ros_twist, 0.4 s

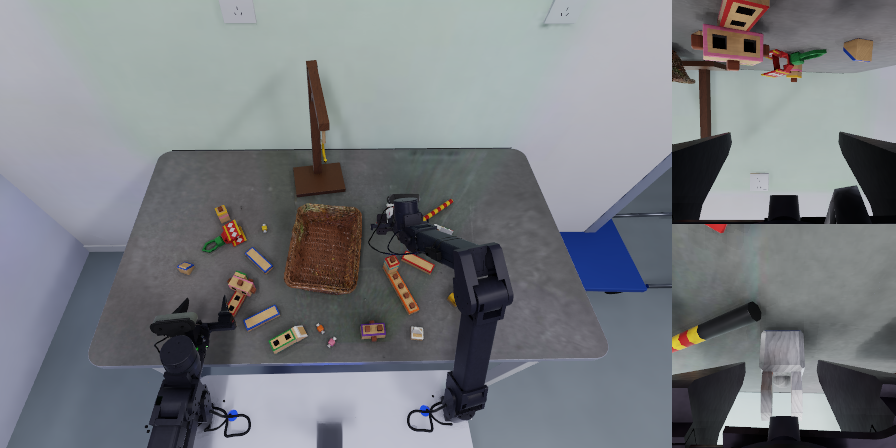R 526 -215 45, 71 2 -70, -4 100 -1, 61. L 242 301 122, 98 2 -22, -3 100 -3, 88. Camera -92 -8 955, 56 -2 -83, -3 -100 1

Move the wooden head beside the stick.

right_twist: {linear: {x: 0.005, y: 0.000, z: -0.004}, angular: {x: 0.00, y: 0.00, z: 0.00}}
right_gripper: {position: 0.059}
left_twist: {linear: {x: 0.000, y: 0.000, z: 0.000}, angular: {x: 0.00, y: 0.00, z: 0.00}}
left_gripper: {position: 0.088}
